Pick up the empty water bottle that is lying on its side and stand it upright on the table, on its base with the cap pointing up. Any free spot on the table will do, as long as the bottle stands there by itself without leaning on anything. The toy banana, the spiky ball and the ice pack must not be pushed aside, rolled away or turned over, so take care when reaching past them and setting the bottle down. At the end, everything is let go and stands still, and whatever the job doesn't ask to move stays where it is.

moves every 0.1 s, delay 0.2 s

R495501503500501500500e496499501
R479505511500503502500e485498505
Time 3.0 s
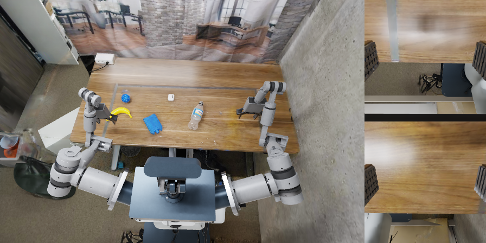C563 R599781398500600502600501495083e610752348 L390779387501600504600499497082e383759348

R459510521499506503500e473496509
R441514527498508503500e462492512
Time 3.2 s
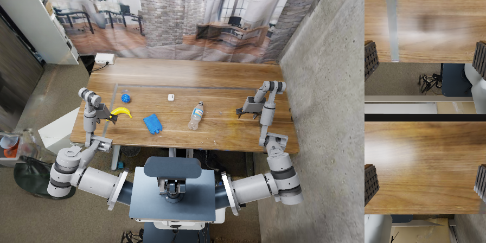C563 R597782399499600502600501493082e608752349 L390779387501600504600499497082e383759348

R427514529499508503500e454488513
R418514527500509502500e449485512
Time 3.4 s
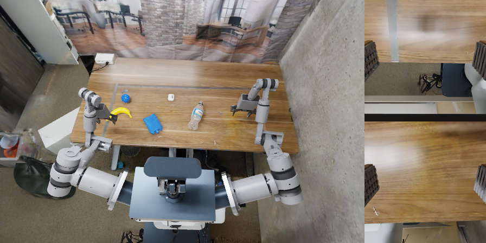C563 R588785405497600502599503487082e602750351 L390779387501600504600499497082e383759348

R414514521500508499500e447482510
R415512515501506498500e447480507
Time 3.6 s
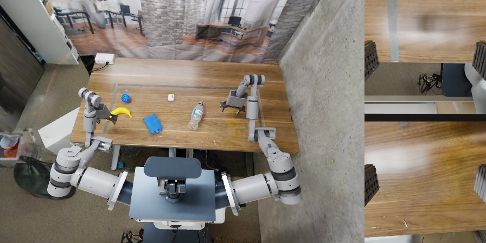C563 R572788413496600502598504479082e592748355 L390779387501600504600499497082e383759348

R422509510503505497500e452480504
R435507505504504496500e459481501
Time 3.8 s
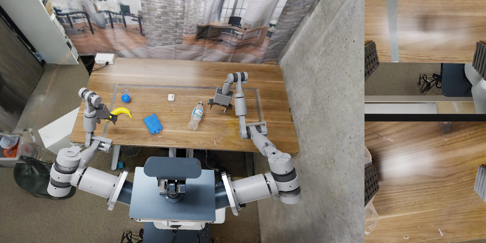C563 R554792418498600503596503472082e581744357 L390779387501600504600499497082e383759348

R451504502504502497500e469486499
R470502499e481491499
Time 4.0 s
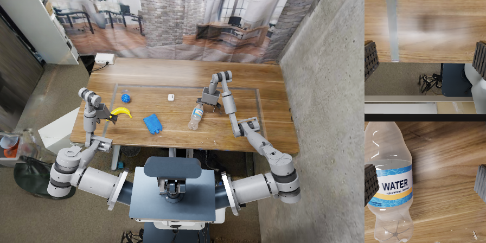C563 R539794421501600505595501468082e572739358 L390779387501600504600499497082e383759348

R488500499e492496499
R497499499
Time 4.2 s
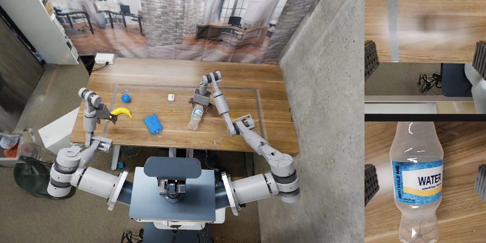C563 R530795421502600508594500467082e567737358 L390779387501600504600499497082e383759348

R498499499
hold
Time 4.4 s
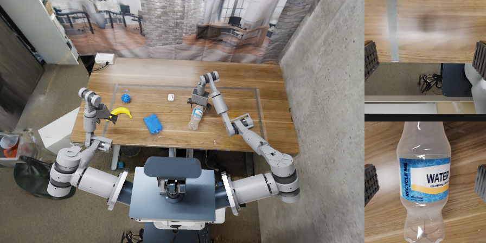C563 R529795421503600508594500467082e565736358 L390779387501600504600499497082e383759348

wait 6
R498504496
R496507493
R496509493
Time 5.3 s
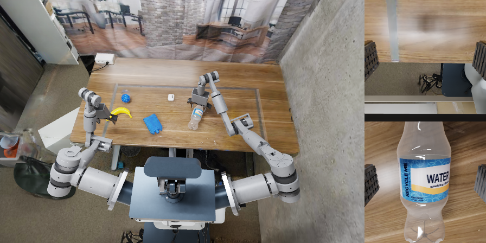C563 R528795421503600508594500467082e565736358 L390779387501600504600499497082e383759348

R496510492
R497510494e509503501
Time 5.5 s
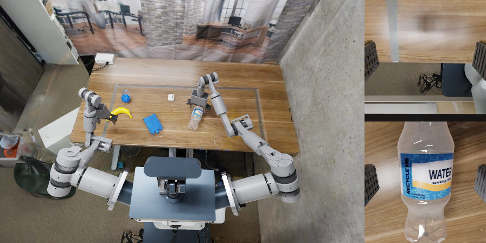C563 R527796420503600508594500467082e565738357 L390779387501600504600499497082e383759348

R498511495e511501503
R501512499
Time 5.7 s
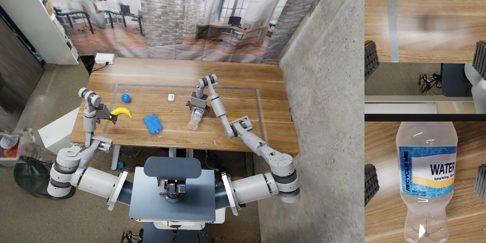C563 R526798418502600508594501467082e565739356 L390779387501600504600499497082e383759348

R500512500
R500512500
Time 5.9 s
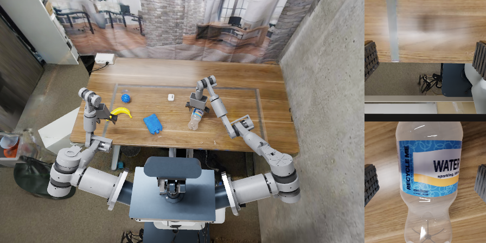C563 R526801418503600508594500467082e567739357 L390779387501600504600499497082e383759348

R501512500e508500503
R501512500e509499504
